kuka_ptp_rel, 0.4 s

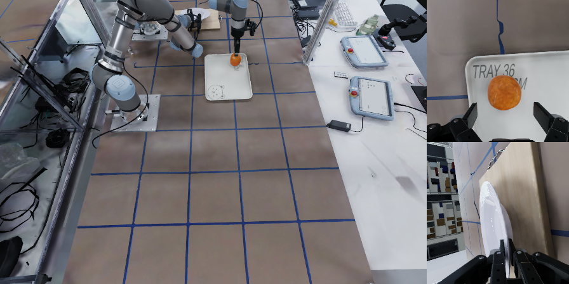R joints 140 -43 104 -207 -65 73, 300 365 73, 14 85 -51, -9 -50 -86, 6. L joints -112 -121 -85 -65 90 -20, 576 1 101, -1 0 -100, -3 -100 0, 82. Camera 445 -1095 1003, -1 47 -88, 100 -1 -2

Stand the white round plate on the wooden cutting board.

R: PTP_REL {A1 -0.10, A2 0.80, A3 0.25, A4 -0.79, A5 0.00, A6 -0.37}
R: GRIP(26.9)
L: PTP_REL {A1 -0.17, A2 -1.52, A3 -0.52, A4 2.09, A5 0.00, A6 -0.17}
